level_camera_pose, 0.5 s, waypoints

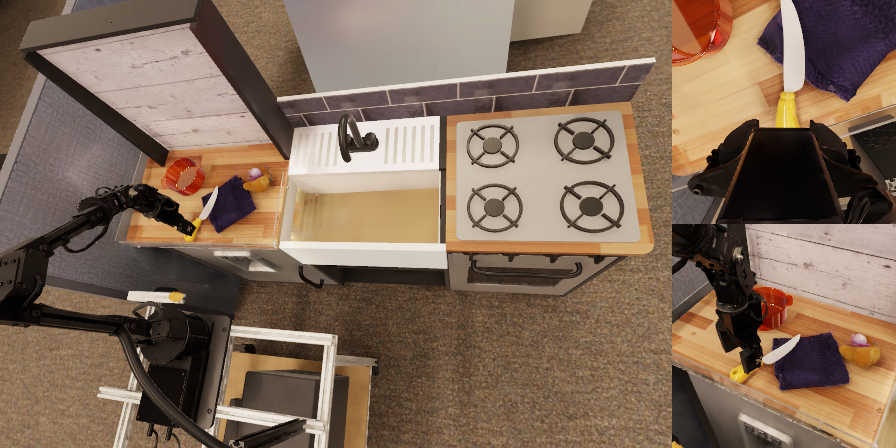R -534 656 282, -2 100 1, 88 3 -48, 45. Camera 700, -26 90 34, 96 28 0
R367664320498600501588503452045

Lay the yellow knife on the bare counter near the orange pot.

R366665321499600502588501453044
